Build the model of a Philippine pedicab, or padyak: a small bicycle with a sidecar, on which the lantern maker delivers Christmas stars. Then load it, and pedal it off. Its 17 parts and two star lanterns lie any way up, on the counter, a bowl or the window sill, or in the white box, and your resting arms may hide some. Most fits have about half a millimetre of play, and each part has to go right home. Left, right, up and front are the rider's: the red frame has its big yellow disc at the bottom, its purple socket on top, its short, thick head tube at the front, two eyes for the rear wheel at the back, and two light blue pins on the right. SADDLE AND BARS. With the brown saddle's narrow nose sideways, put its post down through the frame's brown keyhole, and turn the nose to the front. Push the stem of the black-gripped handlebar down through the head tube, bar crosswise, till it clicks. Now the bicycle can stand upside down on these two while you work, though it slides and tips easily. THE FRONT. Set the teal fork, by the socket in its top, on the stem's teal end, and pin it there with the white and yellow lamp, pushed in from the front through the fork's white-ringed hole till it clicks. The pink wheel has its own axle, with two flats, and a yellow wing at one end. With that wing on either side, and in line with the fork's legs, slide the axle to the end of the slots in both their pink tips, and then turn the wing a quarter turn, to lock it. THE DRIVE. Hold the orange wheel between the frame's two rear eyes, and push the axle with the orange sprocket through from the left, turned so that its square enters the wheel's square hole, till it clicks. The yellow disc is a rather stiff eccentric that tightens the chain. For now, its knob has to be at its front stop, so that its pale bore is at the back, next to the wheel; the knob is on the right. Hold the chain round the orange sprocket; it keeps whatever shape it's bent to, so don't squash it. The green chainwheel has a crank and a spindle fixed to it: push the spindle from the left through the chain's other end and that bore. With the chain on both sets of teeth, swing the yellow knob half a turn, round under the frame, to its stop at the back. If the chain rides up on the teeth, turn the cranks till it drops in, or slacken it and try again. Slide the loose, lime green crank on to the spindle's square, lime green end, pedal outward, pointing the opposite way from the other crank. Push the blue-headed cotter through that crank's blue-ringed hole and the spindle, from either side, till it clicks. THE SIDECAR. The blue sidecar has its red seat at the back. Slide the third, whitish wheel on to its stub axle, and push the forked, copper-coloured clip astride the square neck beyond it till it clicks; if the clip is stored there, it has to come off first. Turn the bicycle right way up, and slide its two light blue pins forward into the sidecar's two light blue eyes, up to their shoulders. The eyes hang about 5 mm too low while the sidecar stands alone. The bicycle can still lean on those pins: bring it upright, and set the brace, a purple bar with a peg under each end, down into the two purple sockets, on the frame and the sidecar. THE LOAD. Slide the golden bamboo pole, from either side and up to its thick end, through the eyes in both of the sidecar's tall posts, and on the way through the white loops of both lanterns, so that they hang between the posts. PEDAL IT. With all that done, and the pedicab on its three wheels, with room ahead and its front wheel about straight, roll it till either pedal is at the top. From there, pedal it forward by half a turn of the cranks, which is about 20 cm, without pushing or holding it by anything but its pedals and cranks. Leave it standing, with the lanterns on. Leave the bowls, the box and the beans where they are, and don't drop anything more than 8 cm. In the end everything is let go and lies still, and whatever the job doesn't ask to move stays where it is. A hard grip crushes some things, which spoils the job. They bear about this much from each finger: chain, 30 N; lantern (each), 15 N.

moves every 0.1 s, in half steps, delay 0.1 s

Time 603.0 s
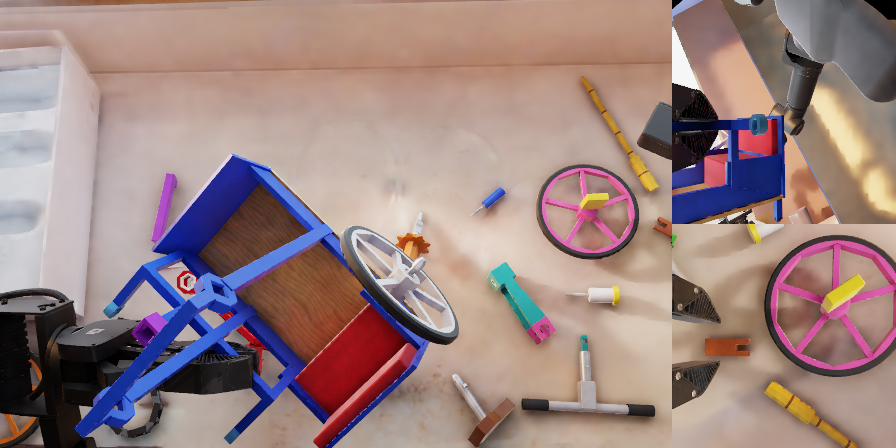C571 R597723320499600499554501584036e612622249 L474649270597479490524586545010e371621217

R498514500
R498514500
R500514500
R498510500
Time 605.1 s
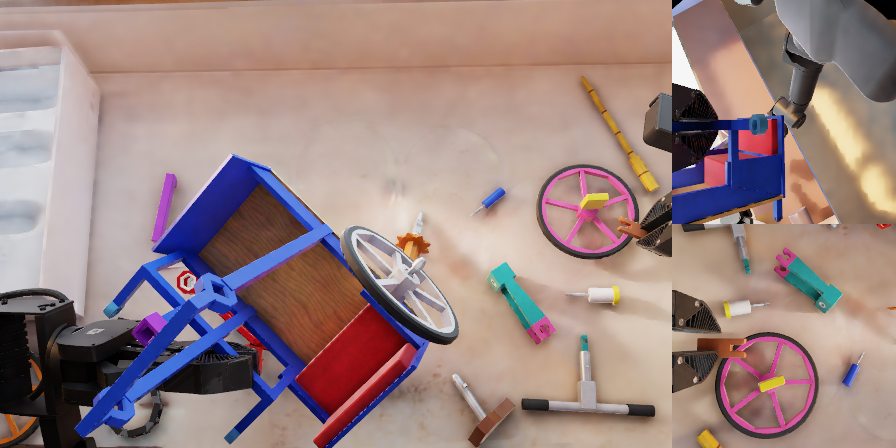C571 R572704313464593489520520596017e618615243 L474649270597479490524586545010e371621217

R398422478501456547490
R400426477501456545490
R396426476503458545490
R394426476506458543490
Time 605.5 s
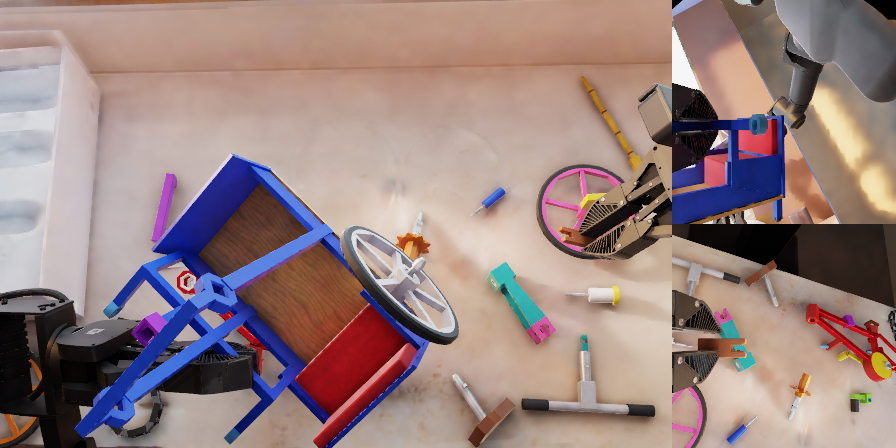C571 R553690308443578475485520597017e617616244 L474649270597479490524586545010e371621217

R397428474506458541490
R394428476508456542490
R394428476512458542490
R392426475514460541490
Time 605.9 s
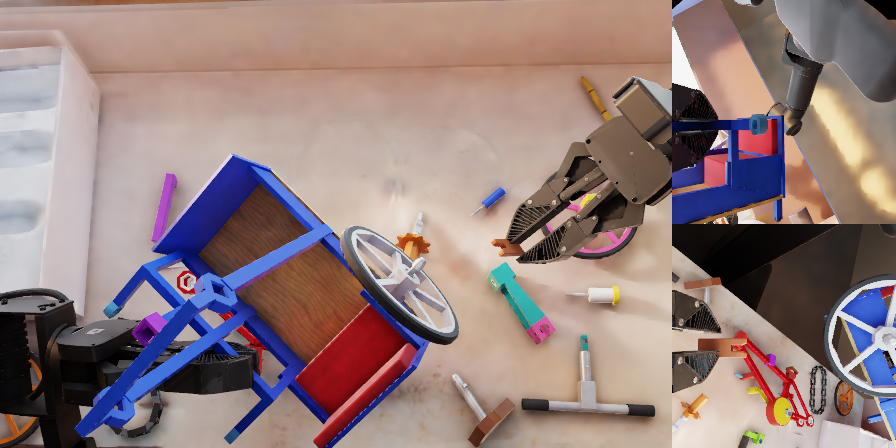C571 R530675302432560458451505587017e610622251 L474649270597479490524586545010e371621217

R393426473516458539490
R417428473514470528490
R443432475509484518490
R476458488505494507490
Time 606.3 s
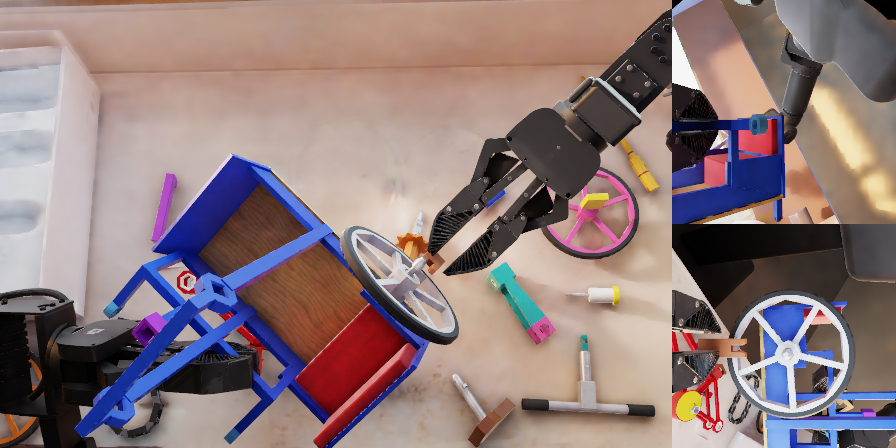C571 R510659295431547445432483571017e602627258 L474649270597479490524586545010e371621217

R492486499
R501498504
R501498504
R502498502
R502496502
R502498502
hold
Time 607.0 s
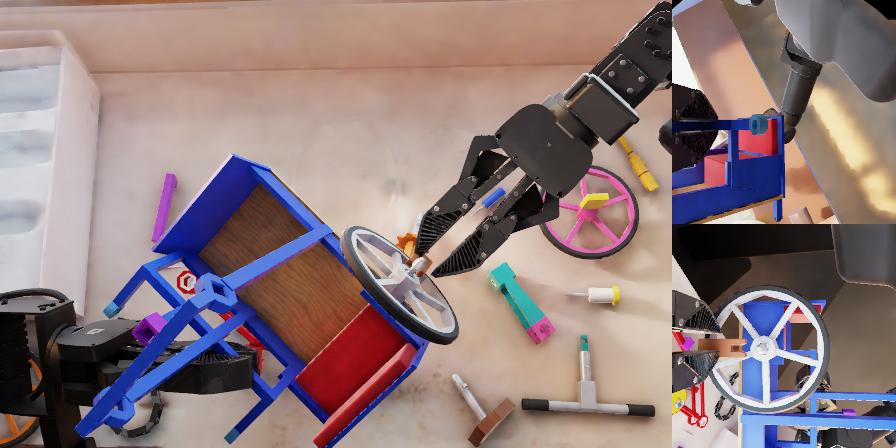C571 R509657294431547445431482570017e602626258 L474649270597479490524586545010e371621217

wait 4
R502498502504500499490
R506494503507502497490
R504494503
hold
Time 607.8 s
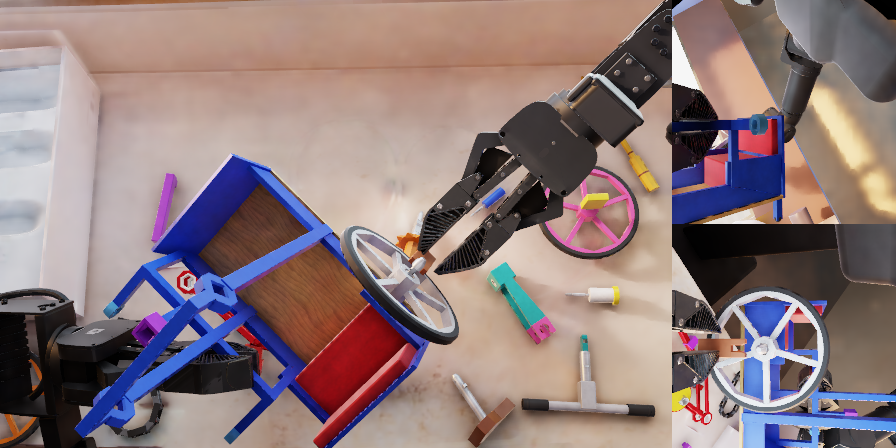C571 R510656295431549447431481570017e602625258 L474649270597479490524586545010e371621217

hold
hold
R496500499
R496502499
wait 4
R499498496
R499496496
R499494496
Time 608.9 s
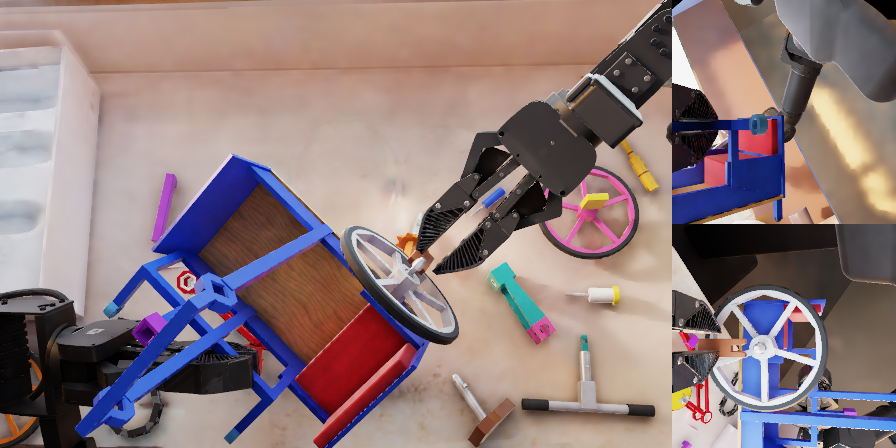C571 R509656294431550447431481570017e603625258 L474649270597479490524586545010e371621217

R499492496
R499488494
R499486494e510478502
R499488496e508478503
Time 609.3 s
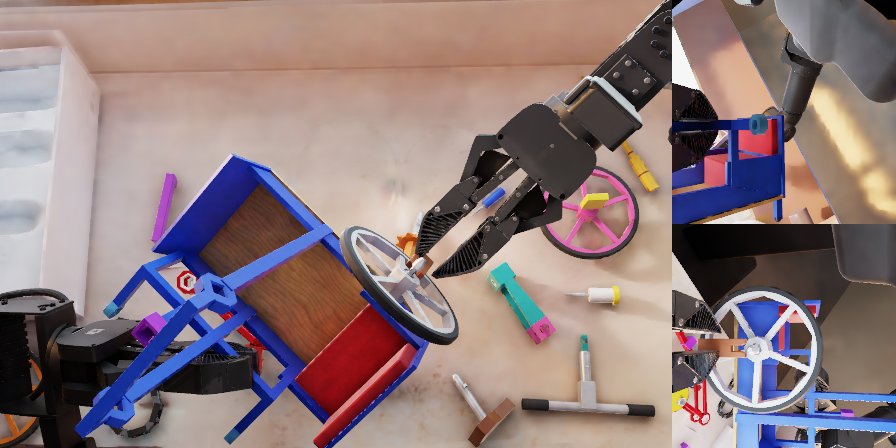C571 R508654293431549447432481571017e604623258 L474649270597479490524586545010e371621217

R501490496
R499488494
R499488496
R499488496
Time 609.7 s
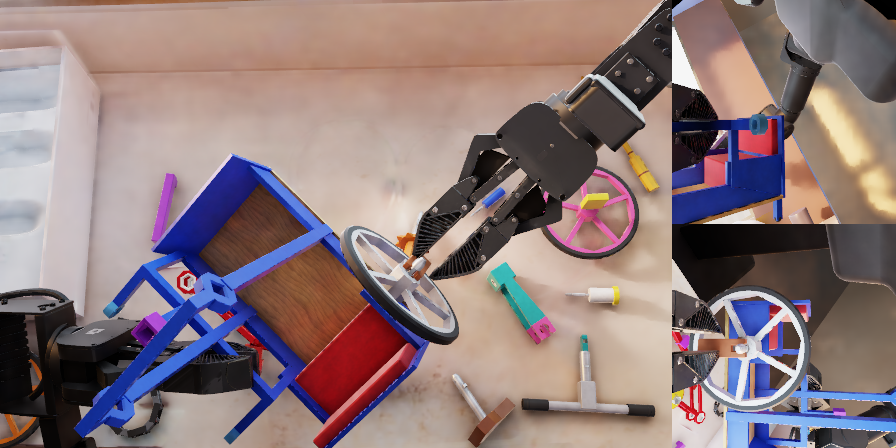C571 R508653292431550447432481570017e605621258 L474649270597479490524586545010e371621217

R497486493
R497486493
R497488493
R498492498e502488502
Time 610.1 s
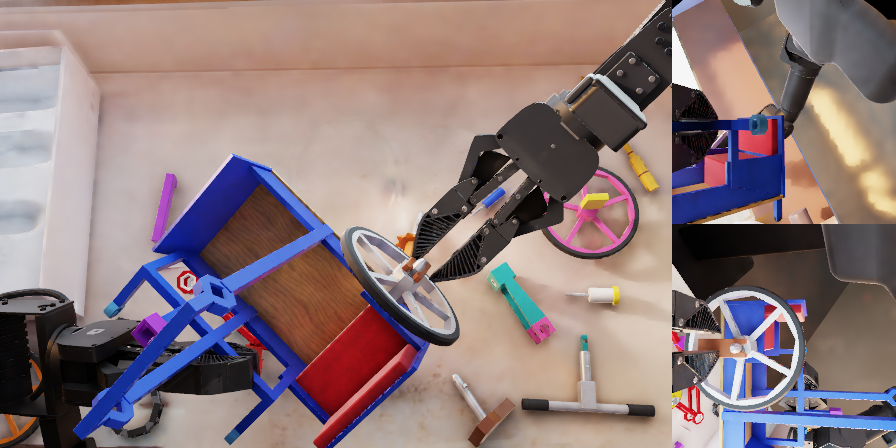C571 R508651291431550447432481570017e606620257 L474649270597479490524586545010e371621217

R500496500e502490502
hold
hold
hold
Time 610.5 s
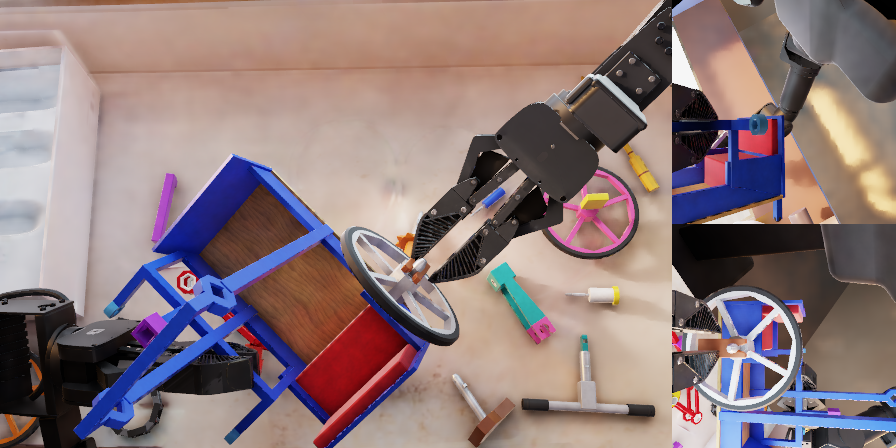C571 R508651291432550447431481570017e606619258 L474649270597479490524586545010e371621217

R500498500500500500514
R500498500500500500512
R500498500500500500510
hold
hold
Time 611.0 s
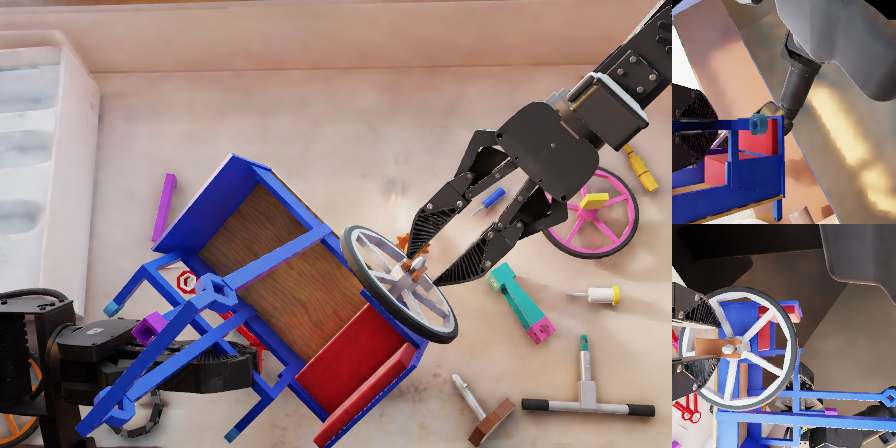C571 R507650291431550447432481570027e606619258 L474649270597479490523586545010e371621217

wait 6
R516488513
R533476525
R555476527
R566482518
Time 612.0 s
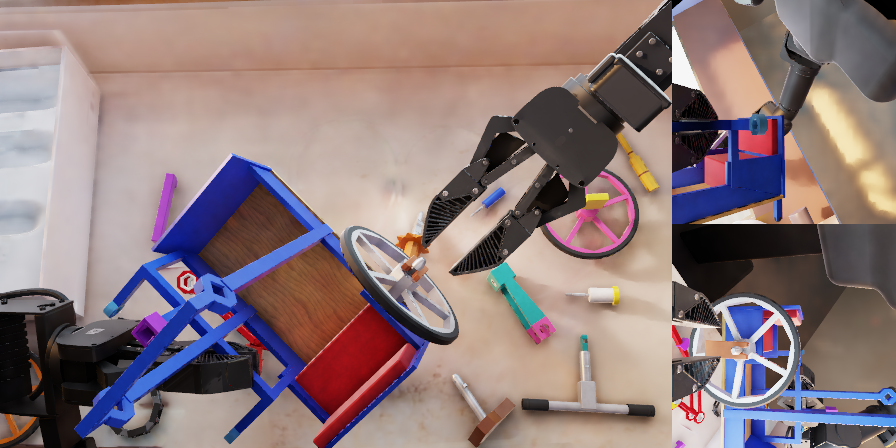C571 R512648293432550446431481570028e606618258 L474649270597479490523586545010e371622217

R559490513
R529496508 L517512523496492499490
R508498503 L532524545492484499490
Re501486504 L538528556488480498490
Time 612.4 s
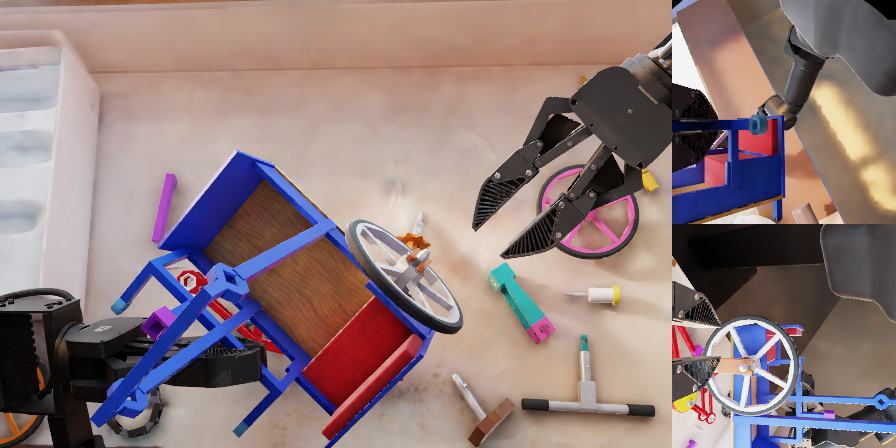C571 R521646296432550447432481570028e609616256 L477652274598479496521587544010e372626217

Re501482504 L523516536492488499490
L523516536494488499490
L531524551490482498490
L538528556488478498490
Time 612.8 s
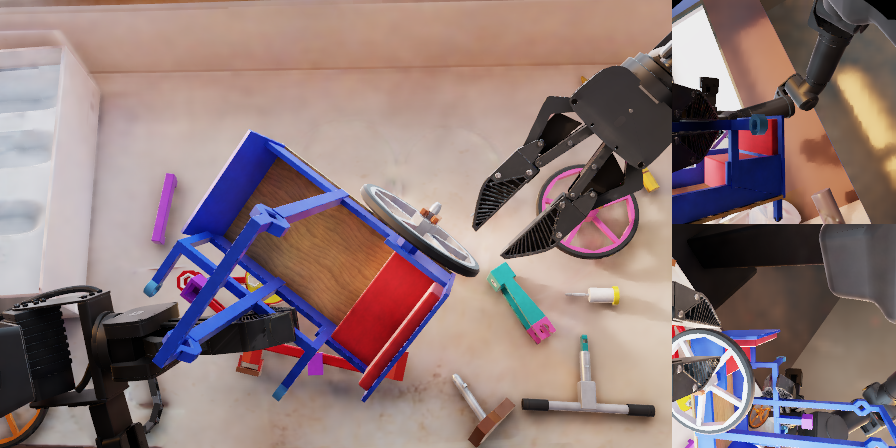C571 R521646296432550447432481570028e609614256 L482656282598479506517590541010e376633217

L523516534494486499490
L521516534494488499490
L531526549490482498490
Re501482504 L538528556488480498490
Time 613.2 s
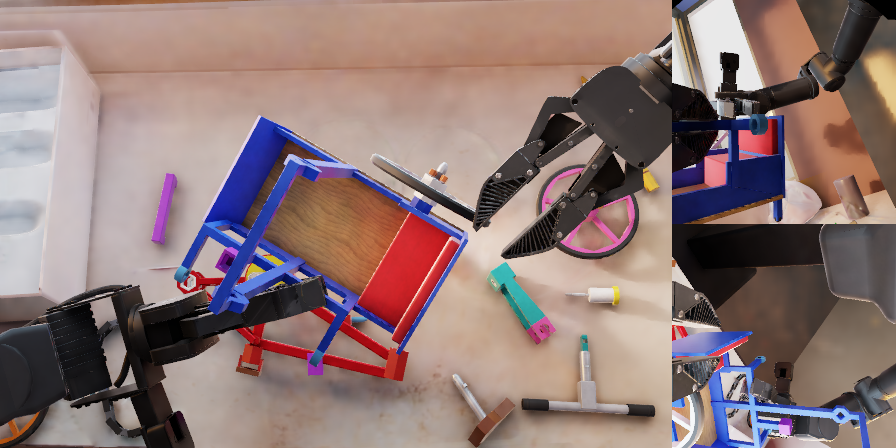C571 R521646296432550447431481570028e609614256 L489662292596479521512592536010e382642216

Re501480504 L523516534494488499490
L523514536494488499490
L531526549490482498490
L538528554488480496490
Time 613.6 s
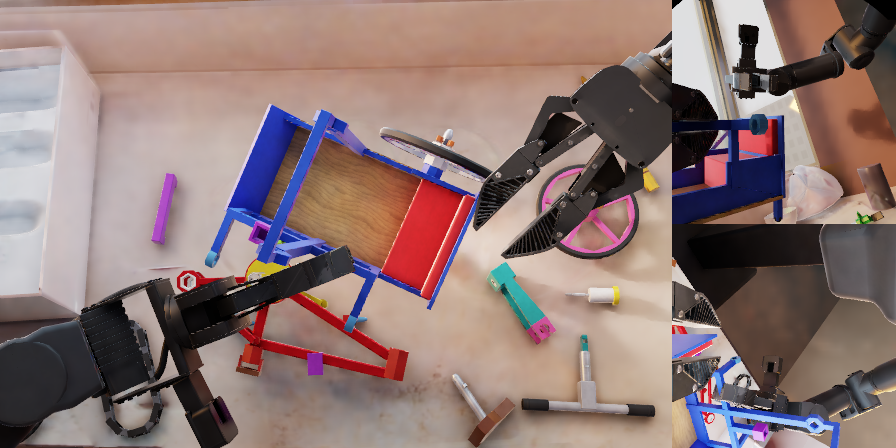C571 R521646296432550447431481570028e609612257 L494666299593481531509594532010e387648217

L523516534494488499490
L523516534494488499490
L533526550490482500490
L540530553488480498490
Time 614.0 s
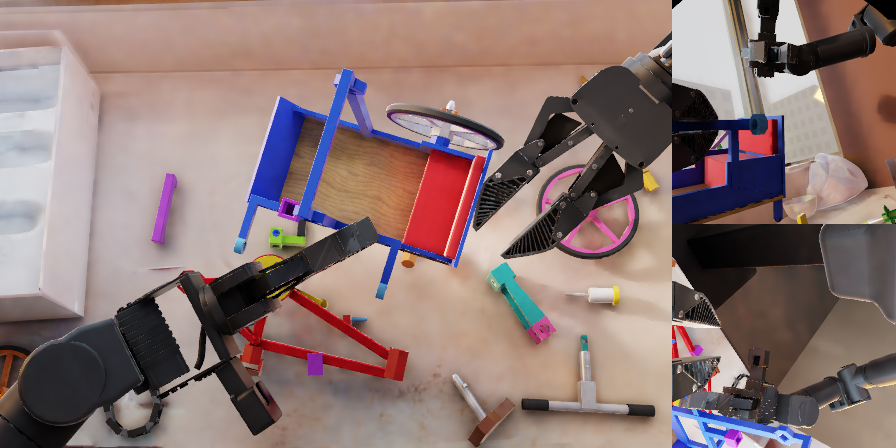C571 R521646296432550447431481570028e609612257 L500671308589483543506596527010e394655217

Re501484504 L523514532494488499490
Re501484504 L523516534494488499490
L533526550492484499490
L542530553490482498490
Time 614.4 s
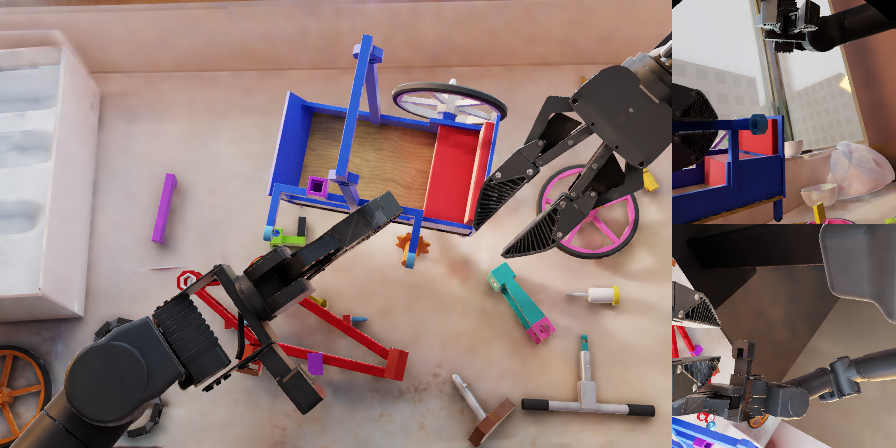C571 R521646296432550447432481570028e610610257 L506676317583485553504598522010e403661217

L525518532494488501490
L525516532494488499490
L533524548490482498490
L542528553488482498490
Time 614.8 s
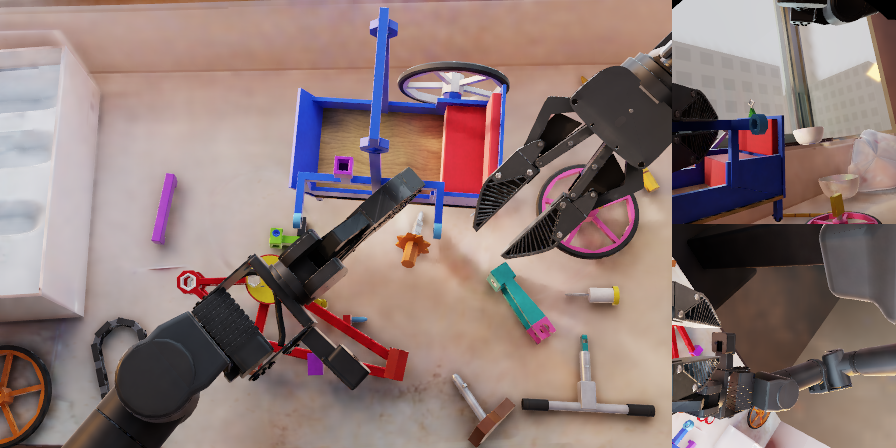C571 R521646296432550447431481570028e610610257 L512681325576488563502599516010e413666219

L525516532494490499490
Re499486504 L525516534494488501490
Re499484504 L530524543492484501490
L536520540492486499490
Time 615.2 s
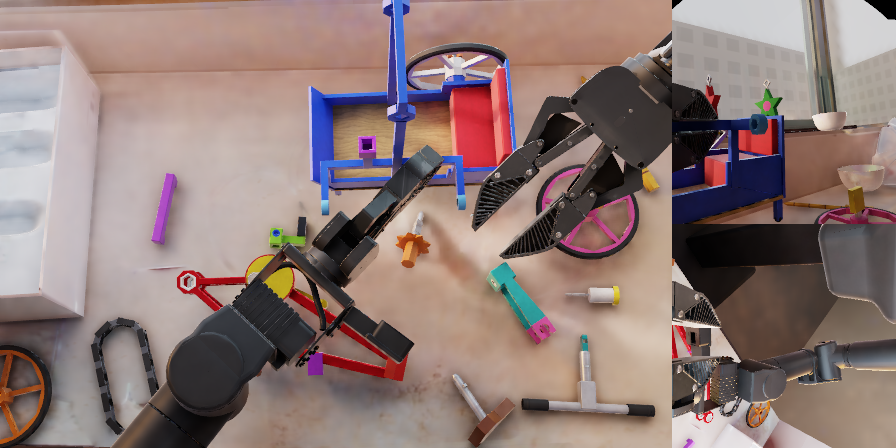C571 R521646296432550447431481570028e610609257 L518686335568493573501600509010e424669221

L529518535494488501490
L517508519496494499490e511498524
L514510512498496500490e500496524
L512518512500496502490
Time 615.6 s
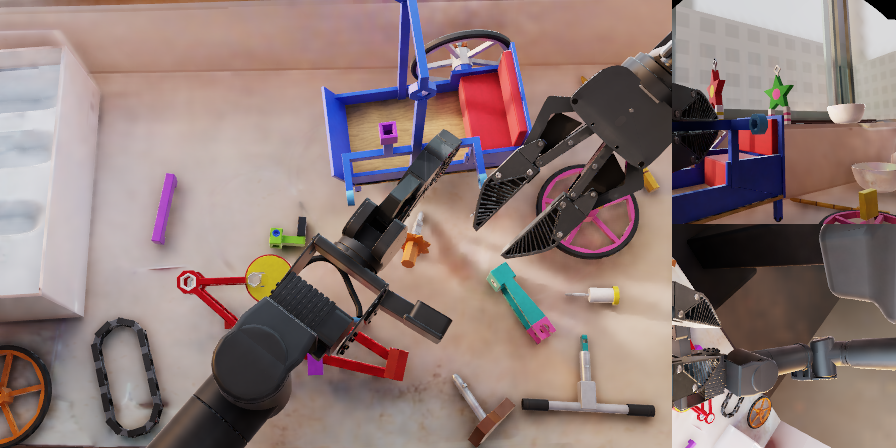C571 R521646296432550447431481570028e610608257 L522689340563495578501600505010e431670224

L513516510
L513512510498498500490
L508510511
Re499488504 L511508508498498500490e499496520
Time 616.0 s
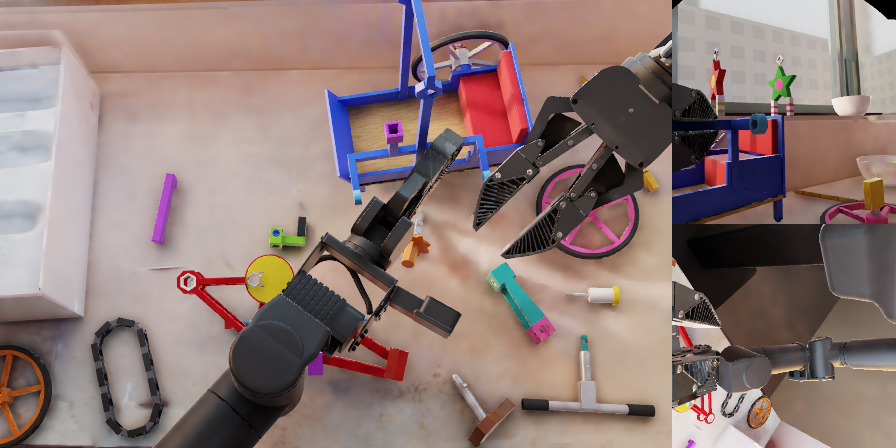C571 R521646296432550447431481570028e610608257 L523693342561497579500600504010e433670226

Re499486504 L509508507e497494522
L511508506500500502490
L507508507
L506502503
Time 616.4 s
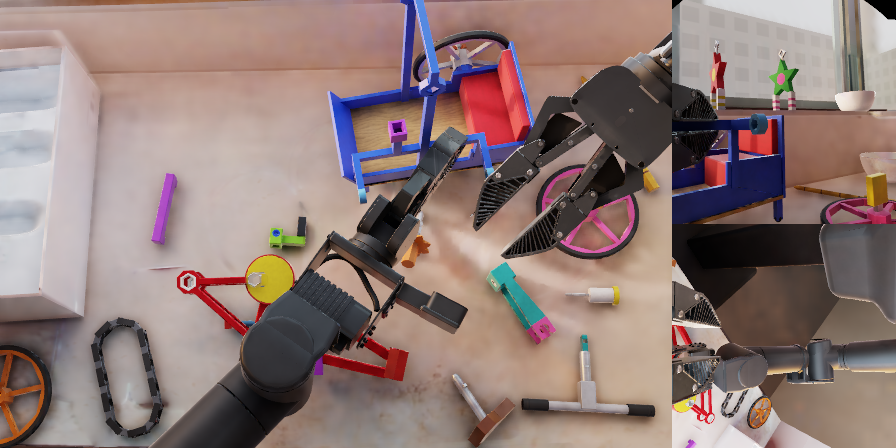C571 R521646296432550447431481570028e610606258 L524695343559498580500600502010e433669229

L504498501
L504496501
L504496501
L504496501
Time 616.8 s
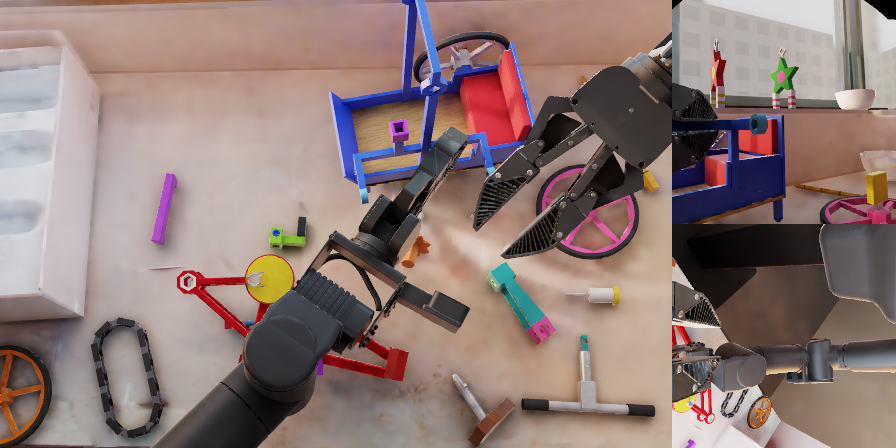C571 R521646296432550447431481570028e610606258 L524695343560498580500600502010e434669229

L504498501
hold
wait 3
L500506500
L500512500502500500490
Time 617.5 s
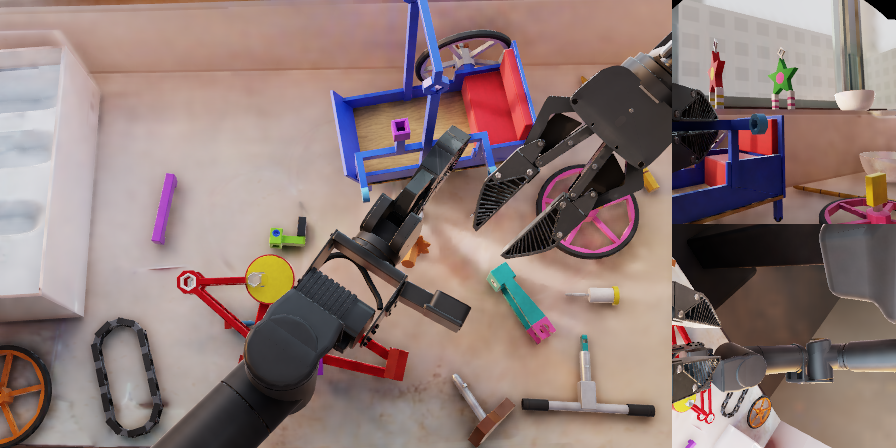C571 R521646296432550447431481570028e610606258 L525695344560498580500600503010e434669230

L502516500
L502516500
L502512500e494494515
L500510500e491494519
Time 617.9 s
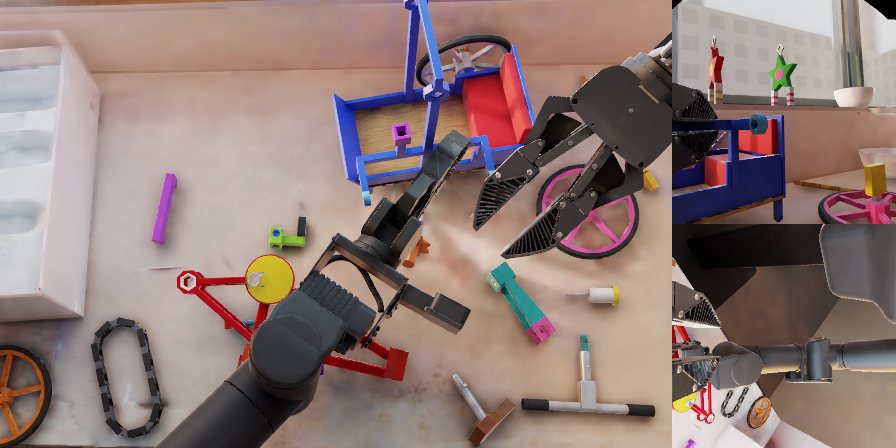C571 R521646296432550447431481570028e610606258 L525698344560497580500600503010e435669230

L498512500
L498510500
L496506501
hold
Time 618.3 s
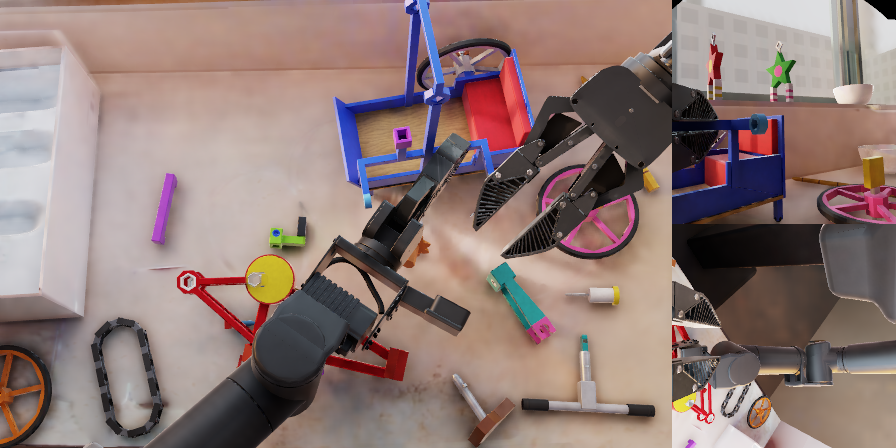C571 R521646296432550447431481570028e610606258 L525699343560497580500600504010e434669232

hold
L498500502500498498514
L498500502500498498512
L498504500500500500509
L496506499
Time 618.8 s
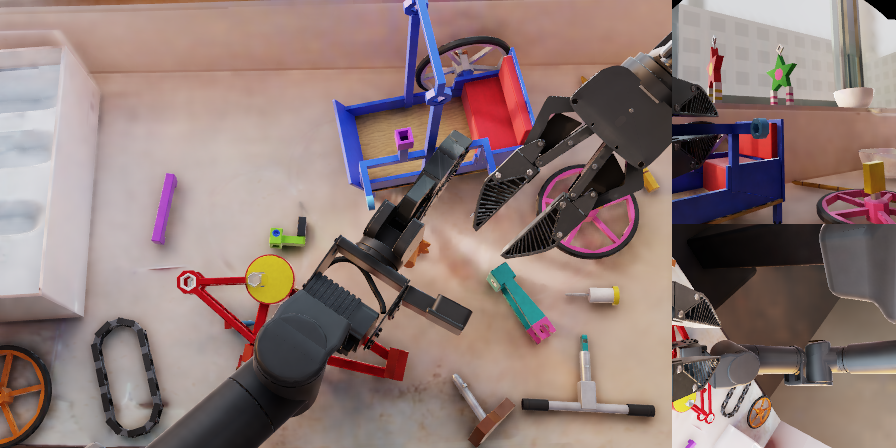C571 R521646296432550447431481570028e610606258 L526698344560496580501600505019e435669232

L496508499
L498506500
L498504500
hold
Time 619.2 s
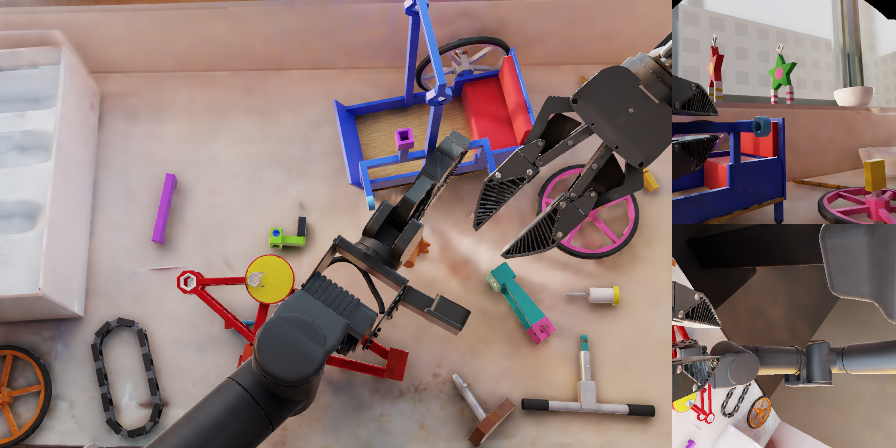C571 R521646296432550447431481570028e610606258 L525699344560496580501600504020e434669232

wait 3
R541540498516488490509 L488502484
R583578497531478482509 L475502466
R600594497532478479506 L470504457
R602594497532478479500 L472502457
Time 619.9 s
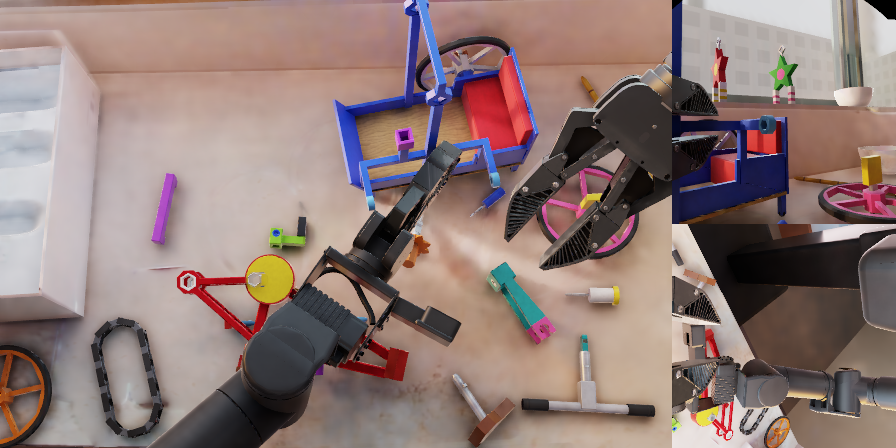C571 R532656296442563449423477559035e610607257 L522699339560496580501600504020e430669229

R600592497532478479500 L472500457
R600592495532478477500 L470500457e458496473
R598592497534478479500 L472500457e459494476
R598590497533478481500 L476500456
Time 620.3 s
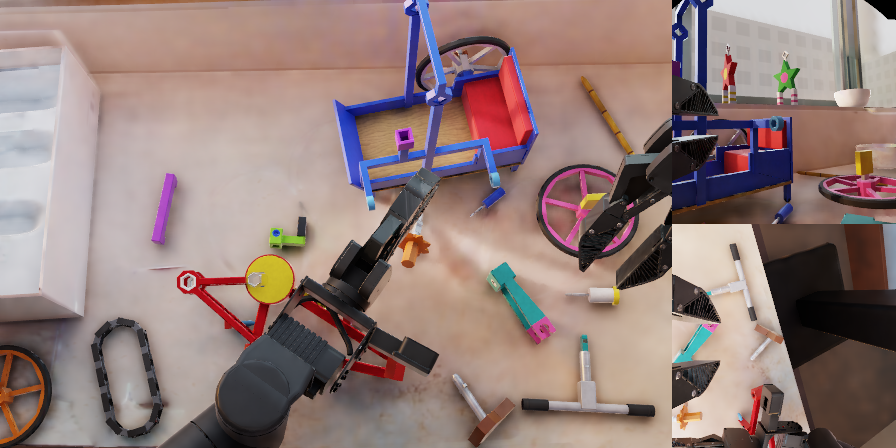C571 R554676295463584460410478538036e613609253 L515700331559496581500600504020e422669222

R596584496531478481500 L461490448
R591582498531478481500 L447480439
R587578497531480481500 L434464441
R584576495529480482500 L432450443
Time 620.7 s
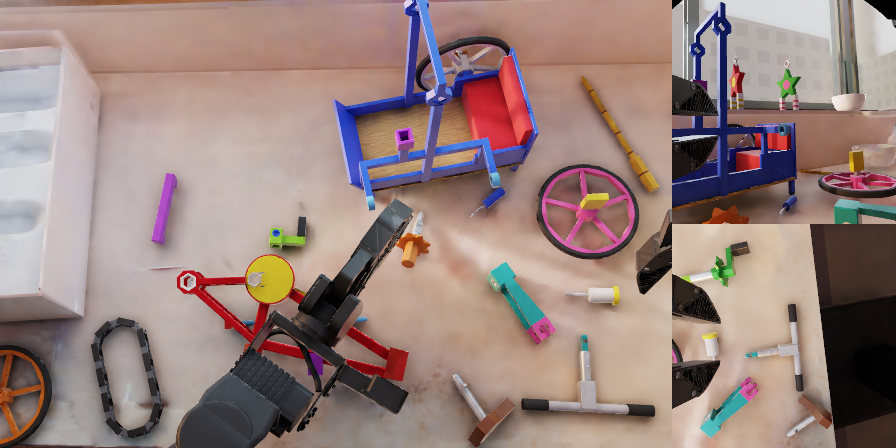C571 R577697295485597480402488516036e617611246 L504696319560496580500600504020e409664213

R584576495529478482500 L431438451
R586578495529478480500 L432434455
R559576495520486487500 L461460476
R531572493511492494500 L489488490
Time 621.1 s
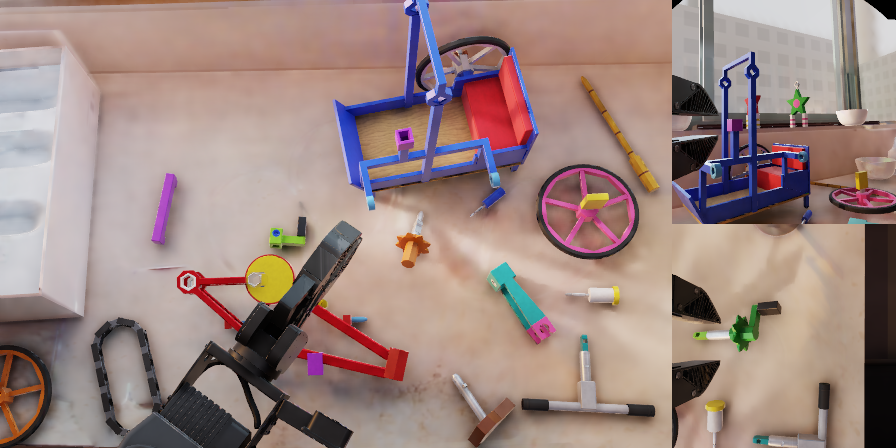C571 R592711295498600498400498501036e621612239 L492686312560496580500600504020e396657206

R511542494504496499500
R501512494
hold
hold
